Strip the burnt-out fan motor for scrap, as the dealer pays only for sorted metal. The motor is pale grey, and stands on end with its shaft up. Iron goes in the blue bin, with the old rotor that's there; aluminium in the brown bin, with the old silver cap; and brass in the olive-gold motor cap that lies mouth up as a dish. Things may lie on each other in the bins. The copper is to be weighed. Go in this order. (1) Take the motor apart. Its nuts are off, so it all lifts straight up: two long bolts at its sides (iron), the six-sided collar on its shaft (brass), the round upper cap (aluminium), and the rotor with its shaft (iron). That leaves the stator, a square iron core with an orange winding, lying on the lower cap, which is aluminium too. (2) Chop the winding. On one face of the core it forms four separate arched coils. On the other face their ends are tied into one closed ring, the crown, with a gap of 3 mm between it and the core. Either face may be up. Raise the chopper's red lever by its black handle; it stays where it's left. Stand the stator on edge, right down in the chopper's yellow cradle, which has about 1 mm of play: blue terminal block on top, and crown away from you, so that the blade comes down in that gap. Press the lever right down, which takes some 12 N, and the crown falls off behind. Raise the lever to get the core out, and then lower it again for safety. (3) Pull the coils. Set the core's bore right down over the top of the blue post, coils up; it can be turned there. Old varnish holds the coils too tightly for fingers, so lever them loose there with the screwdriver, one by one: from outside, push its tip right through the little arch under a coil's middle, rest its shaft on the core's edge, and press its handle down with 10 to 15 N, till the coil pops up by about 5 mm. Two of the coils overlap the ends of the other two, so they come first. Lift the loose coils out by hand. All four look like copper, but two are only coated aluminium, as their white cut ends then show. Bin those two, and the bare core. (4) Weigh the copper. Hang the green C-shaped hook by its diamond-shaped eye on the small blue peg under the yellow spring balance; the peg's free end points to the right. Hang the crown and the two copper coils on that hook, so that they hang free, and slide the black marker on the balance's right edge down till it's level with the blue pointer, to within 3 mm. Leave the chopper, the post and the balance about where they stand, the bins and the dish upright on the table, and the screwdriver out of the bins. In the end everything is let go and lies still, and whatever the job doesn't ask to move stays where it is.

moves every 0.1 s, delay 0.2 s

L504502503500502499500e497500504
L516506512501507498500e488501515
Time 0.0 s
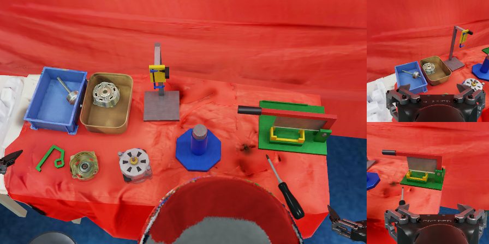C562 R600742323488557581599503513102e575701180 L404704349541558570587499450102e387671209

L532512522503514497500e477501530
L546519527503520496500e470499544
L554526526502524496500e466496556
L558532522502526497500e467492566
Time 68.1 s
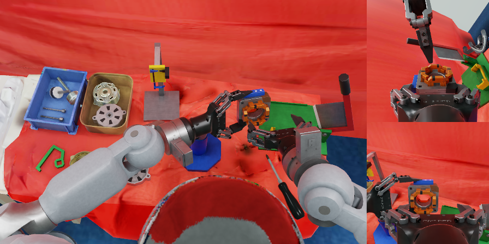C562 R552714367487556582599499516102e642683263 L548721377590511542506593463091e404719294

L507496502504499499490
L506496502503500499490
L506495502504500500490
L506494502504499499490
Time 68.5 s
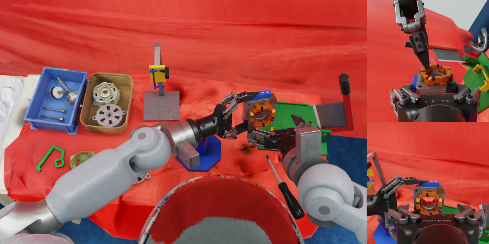C562 R552714367487556582599499516102e642681264 L551721377590510542505594467091e407720295

Re503492501 L506495502503499499490
Re503490501 L505496502
L503496503
L501495502
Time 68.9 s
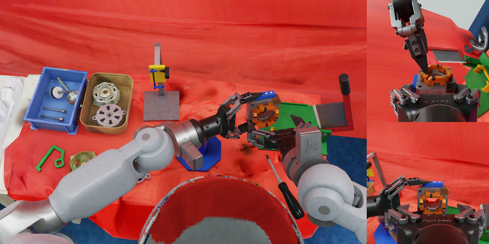C562 R552715367487556582599499516102e643680264 L553721377590510542504595469091e408720295

L501496502
L501496502
L501496502
L501496502
L500496502
L500496502
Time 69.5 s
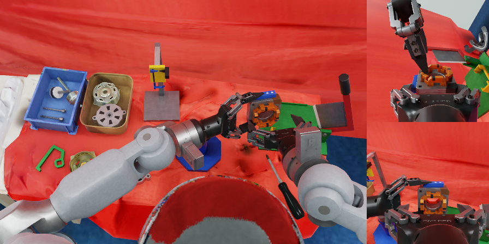C562 R552714367487556582599499516102e643679264 L553721377590510542504595470091e408720296

L500497501
L500497501
L500497501
L500497501
L500497501
L500497501
L501498501
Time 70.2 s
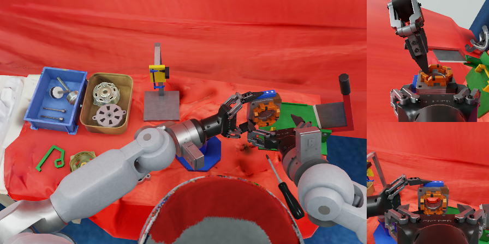C562 R552715367487556582599499516102e643679264 L553720377590509543505595470091e408720296

hold
hold
hold
hold
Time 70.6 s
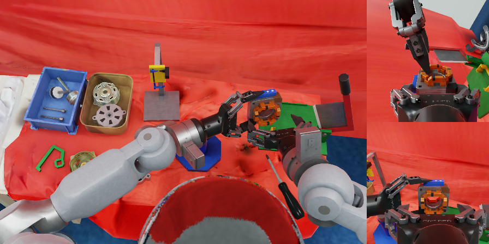C562 R552715367487556582599499516102e643680265 L554720377590508543505595470091e408720296

R500506509
R499510517
R499509514
R499507511
R498507511
R499507511
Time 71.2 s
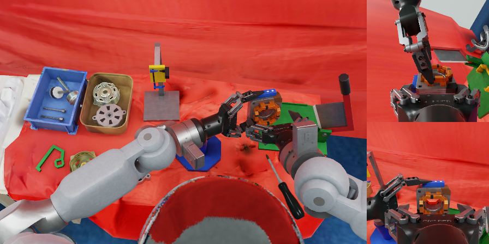C562 R552718373487556582599499516102e641682268 L554720377590508543505595470091e409720296

R499505509e499497508
R500502505e501494506
R499502504
R499503504
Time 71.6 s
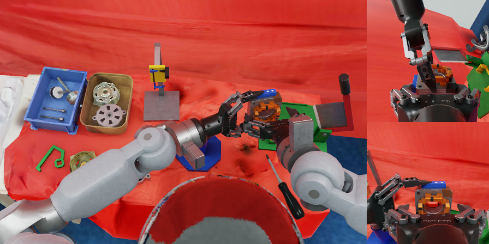C562 R552720376487556582599499516102e641682270 L554720377590508543505595470091e409720296

R499503505
R499502505
R499503505
R499502504e500496505
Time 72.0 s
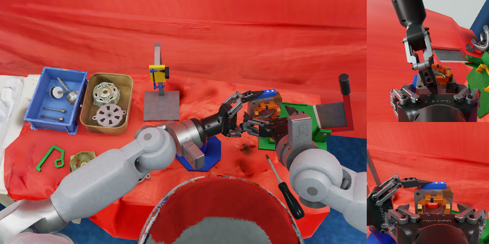C562 R551721378487556582599499516102e640682271 L554720377590508543505595470091e409720296

R499501502500500501460e501495504
R500500501500500500460
R501500500500500500460
R499500500500500500460
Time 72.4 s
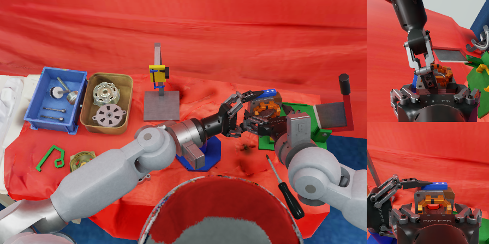C562 R551722379487556582599500516080e640681272 L554720378590508543505595470091e409720296

R499500500500500500460
R499500500500500500460
hold
hold
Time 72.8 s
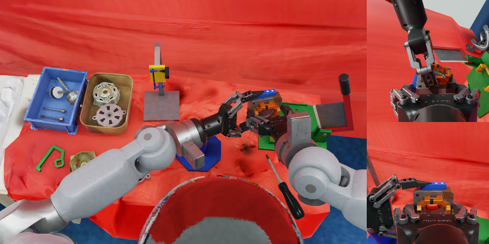C562 R551722379488556582599500515080e640681272 L554720378590508543505595470091e409720296

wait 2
R499498500 L500501499
R499496500 L500503499
R499497500 L500502499501500500514
R499497500 L500503499500500500512
R499498500 L500504499499500500510
R500497501 L499506499
R500496501 L499507499
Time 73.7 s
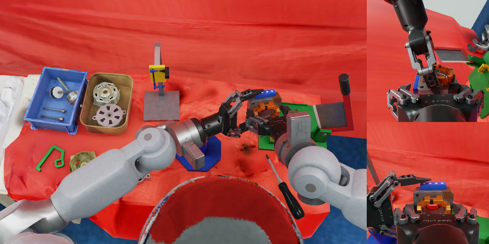C562 R551722378487557581599500516080e640681273 L554719378590507543506596472102e408720296

R500496501 L499507499
R500496501 L499507499
R500496501 L490506495
R500496501 L482505492
R501496501 L477504491
R501496501 L478504491
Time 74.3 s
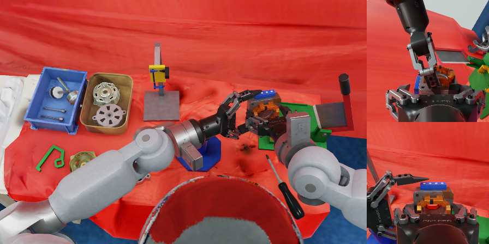C562 R551722378487557581599500516080e640681273 L551718376590506542507596471102e406719294

R501497502e502493502 L482505493
R501497502e502492503 L486506494
R501496502 L487508494
R502496503 L489509495
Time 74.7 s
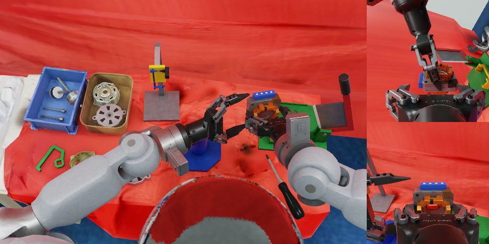C562 R551722378487557581599500516080e641680273 L544716373590506543507596472102e399716290

R501496502 L491509497
R501495503 L492510497
R501495503 L493510498
R501495503 L493509498
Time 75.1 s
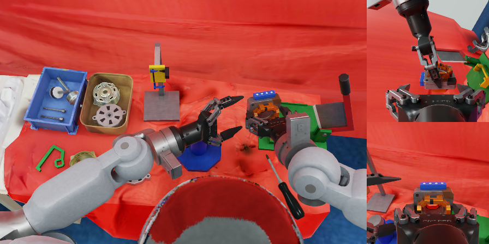C562 R551723378487557581599500516080e641680273 L541716371590506543507596472102e396714288

R501495503 L493509498
R500495503 L493510498
R500496502 L494510499
R500497501e501494502 L496510500
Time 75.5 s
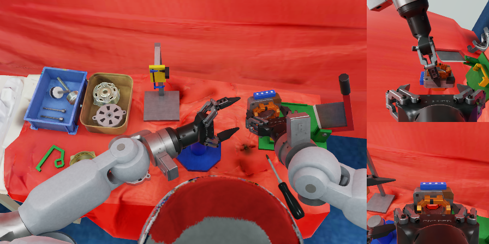C562 R551722378487557581599500516080e641679273 L539716370590506543507596472102e394713287

R500498501e501494502 L497510500
L498510500
L498510500
R500498501 L498510500
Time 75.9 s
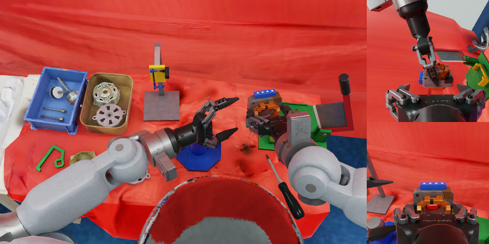C562 R551722378487557581599500516080e641678274 L538716370590506543507596472102e394712287

R500498501 L498510500
L498510500
L498508500
L498506501
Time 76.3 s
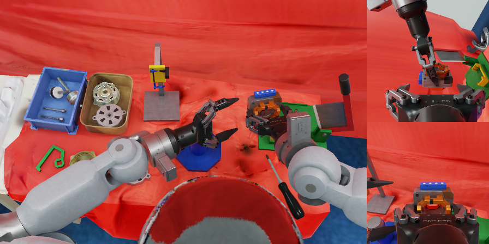C562 R551722378487557581599500516080e641678274 L538717370590506543507596471102e394712287

L499504501
L499503501
L499503500
L499503500
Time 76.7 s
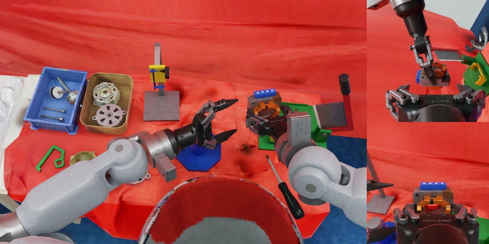C562 R551721379487557582599500516080e641678273 L538718370590508543506596471102e393712286

L500502500
L500502500
L500502500
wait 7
R510509501503503500490
R520519503506506500490
R526531500505507500490
R525533499505507500490
R526530500506507500490
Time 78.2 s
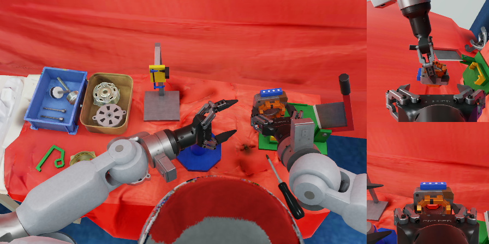C562 R558726381492549587600500509080e642679270 L538718370590508543506596471102e393712286

R525531499506507500490
R525531499506507500490e496515488
R524531500505507500490e495517490
R514520499503505500490
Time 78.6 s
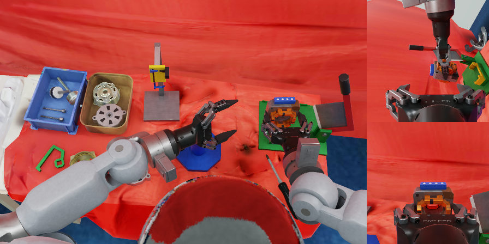C562 R568735382501539592600500498080e641683265 L538718370590508543506596471102e393712286

R512516500503504500490
R511515501504503500490
R513520499503503499490
R507514498
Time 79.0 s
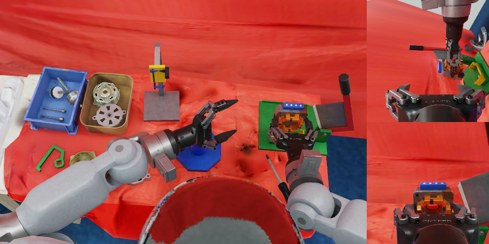C562 R574742383508533594600501492080e640687263 L538718370590508543506596471102e393712286

R502513498
R500512499500501500490
R500513498
R500511498
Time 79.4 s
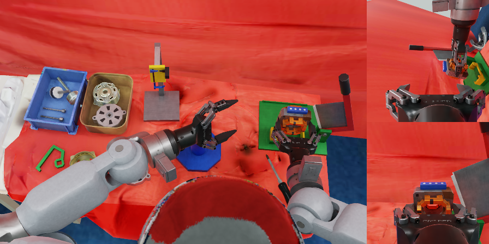C562 R577746383510531595599501489080e639689263 L538718370590508543506596471102e393712286

R500509498
R499508498
R499508499501500500490
R499509499
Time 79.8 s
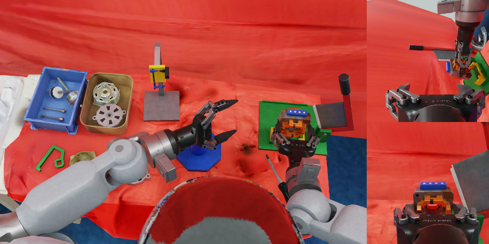C562 R578749383510531594599501489080e638690263 L538718370590508543506596471102e393712286

R499508498
R499505497
R498502498
R498502498
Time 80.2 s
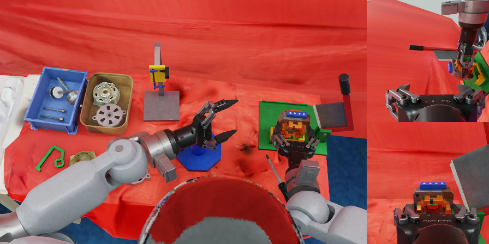C562 R578751383511530595599501488080e638691264 L538718370590508543506596471102e393712286

R498502498
R498502498
R498503498
R498502498
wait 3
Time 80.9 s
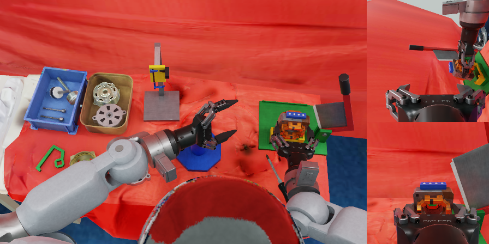C562 R577752383511530595599501489080e638692264 L538718370590508543506596471102e393712286

R499504499
R499508498
R500512498
R500513499
R500508500
R501507500
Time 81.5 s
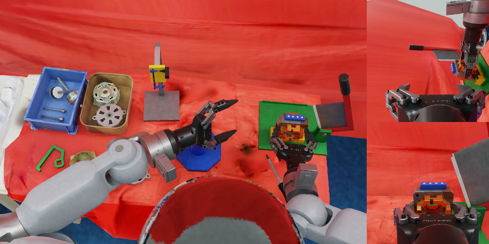C562 R577755382510530595599501489080e637693264 L538718370590508543506596471102e393712286

R500508500
R500508500
R500505500
R500505499
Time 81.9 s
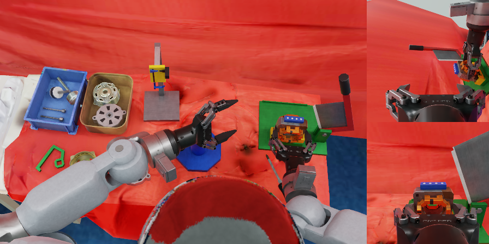C562 R577757382511530595599501488080e636694264 L538718370590508543506596471102e393712286

R499506498
R499507498
R500507498
R499505498
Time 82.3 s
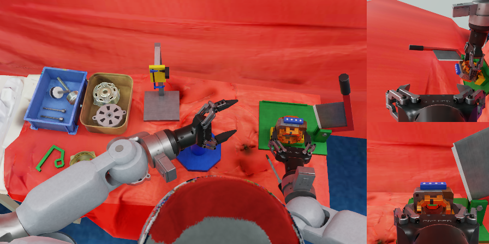C562 R577759382511530595599501489080e636695264 L538718370590508543506596471102e393712286

R499505498
R499505498
R499505498
R499505498
R499505498
R500504498
R500504498
R499504498
R499504498
R500504498
R500504498
R499504498
R499504498499500500519
R500504498499500500519
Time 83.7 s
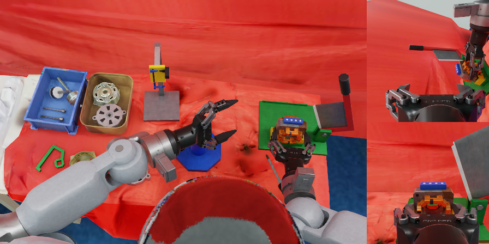C562 R577759382511529595599501489080e636695264 L538718370590508543506596471102e393712286

R500504498499500500516
R502505497499500500506
R502505497
R503506497
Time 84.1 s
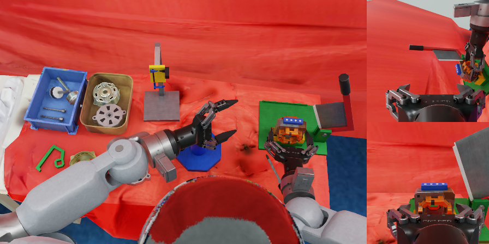C562 R576758383510528595599502489098e636695264 L538718370590508543506596471102e393712286

R503506497
R502503487
R500500478
R497495476499500500484
R497492479499500500484
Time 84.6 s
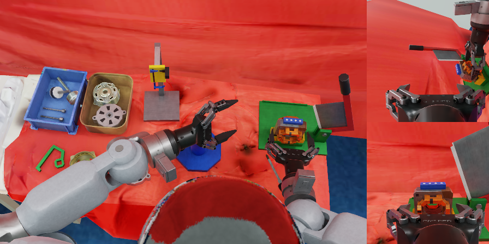C562 R577758379510529595599501489098e637694263 L538718370590508543506596471102e393712286

R497493484499500500489
R497490481499500500465
R497485477499500500468
R497491484499499500478
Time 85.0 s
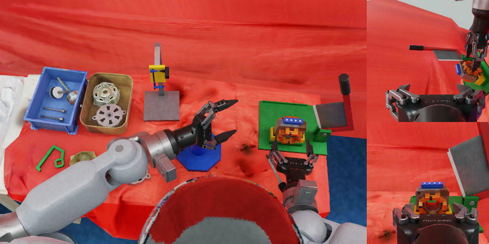C562 R576754372511529595599501488073e639691259 L538718370590508543506596471102e393712286

R497498494499499500494e500500493
R500502498e499503495
hold
hold
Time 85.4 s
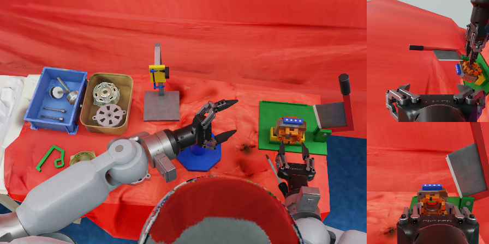C562 R576752368510530595599501489051e640689256 L538718370590508543506596471102e393712286

hold
R507482498505495497500
R514463496509490494500
R520457494509489493500
R519455495510489493500
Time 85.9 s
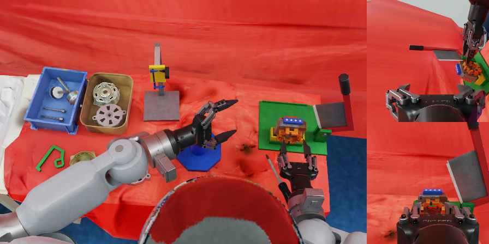C562 R578744367504523597600498497051e642682252 L538718370590508543506596471102e393712286

R520455496511489493500
R520455496511489493500
R521457499510490493500
R521461502510490493500
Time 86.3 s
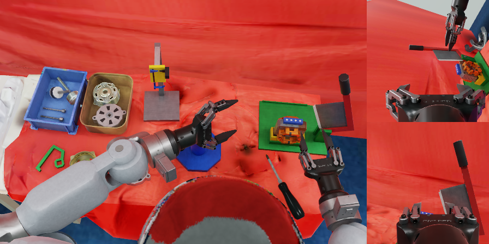C562 R584725365487508599598488514051e647665243 L538718370590508543506596471102e393712286

R521465507510490493500
R522469510509491493500
R523472514509492493500
R522475516509492494500
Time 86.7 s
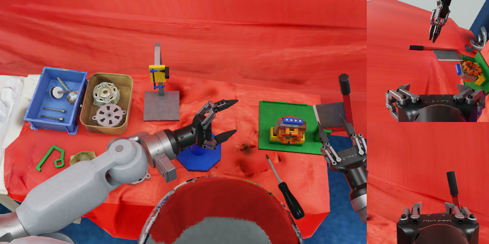C562 R590711366471496596593476527051e647654238 L538718370590508543506596471102e393712286

R518483515506495496500
R514490512504498497500
R507493509503498499500
R506495507502499499500
